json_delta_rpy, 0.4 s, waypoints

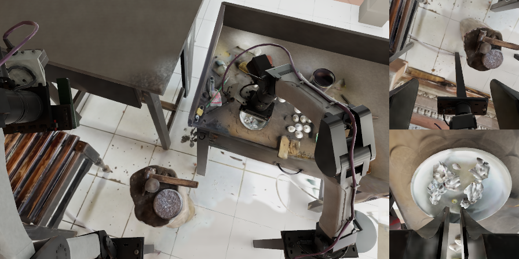R 408 -186 36, 7 12 -99, 93 -38 2, 13. L 274 356 324, 49 0 -87, 3 -100 1, 87. Camera 17 58 839, 40 -2 -91, -4 -100 0

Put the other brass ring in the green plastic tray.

{"right": {"position": {"x": 0.3, "y": -2.1, "z": -20.1}, "rotation": {"roll": -0.9, "pitch": 1.9, "yaw": -0.5}, "grip": 0.13}, "left": {"position": {"x": -0.1, "y": 0.0, "z": 0.0}}}
